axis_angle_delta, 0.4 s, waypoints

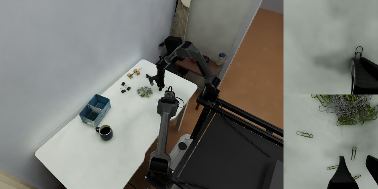R 367 -295 35, -3 4 -100, 73 -68 -4, 42. L 195 -117 12, 0 1 -100, -95 32 0, 8. Camera -98 575 1120, 38 -51 -77, -80 -60 0

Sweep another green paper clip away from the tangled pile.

right position: 0.0 0.0 0.0; rotation: -0.28 -0.85 -0.45 0.1; gripper: 4.2
left position: 1.2 1.5 2.5; rotation: 0.08 0.01 1.00 0.8; gripper: 0.0
